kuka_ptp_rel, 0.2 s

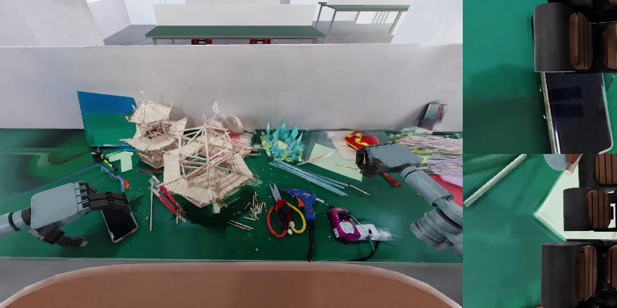R joints 109 -58 66 80 -36 -12 -116, 516 -495 70, -1 0 -100, -94 35 1, 2, tips -72 -82 99, -68 -98 103, -40 -90 84, -14 -82 62, 5 -92 54. L joints -61 -42 -123 100 -137 -70 -89, 312 390 64, -3 1 -100, 81 -58 -3, 118, tips -79 56 118, -106 188 105, -81 201 100, -12 82 61, 8 91 52. Torso joints 24. Base. Camera 57 -2 600, 72 -1 -70, -1 -100 0

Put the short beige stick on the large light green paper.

R: GRIP(0.0)
L: GRIP(120.5)
SET_base({forward 9.5, left 0.6, turn_left -0.10})
